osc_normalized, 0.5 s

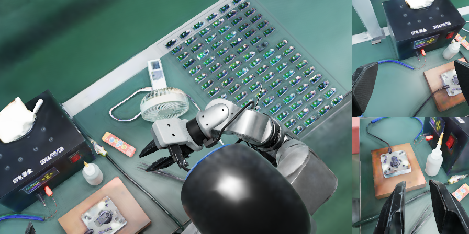R 216 21 136, 22 86 -47, 96 -26 -3, 24. L 230 287 223, 75 -31 -58, -35 -93 3, 82. Camera -6 123 937, 30 -23 -92, -61 -79 0

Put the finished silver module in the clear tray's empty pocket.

[-0.100, 0.546, -0.271, -0.241, -0.002, 0.332, 0.41, 0.000, 0.000, 0.000, 0.000, 0.000, 0.000, -1.00]
